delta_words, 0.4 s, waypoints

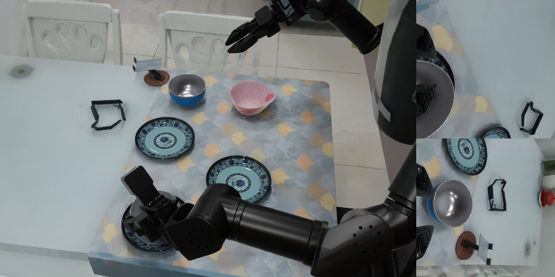R 66 810 1231, -81 57 -11, -14 0 99, 36. L -174 901 660, -45 65 61, 73 -12 67, 31. Camera 995, 0 70 71, 100 0 0

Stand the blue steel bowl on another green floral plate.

R left 127 down 55 away 17 tipnear 3 ccw 3 tipright 10 close 1 L right 145 up 33 near 4 tipaway 14 ccw 20 tipright 12 open 1
